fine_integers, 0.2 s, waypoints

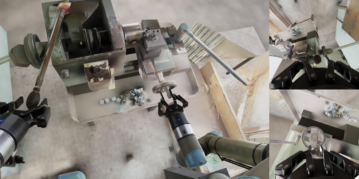R 495 -118 996, 96 -1 -28, -8 96 -28, 38. L 510 369 1227, 66 -23 -71, 33 94 0, 63. Camera 315 190 1795, 27 -20 -94, -26 -96 13
49454,-11791,99590,-2741,18408,-2131,3766,50964,36851,122731,4028,23313,-1627,6269

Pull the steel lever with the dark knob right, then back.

49458,-10469,98915,-4627,18113,-3593,3689,50975,36855,122731,4029,23317,-1628,6221
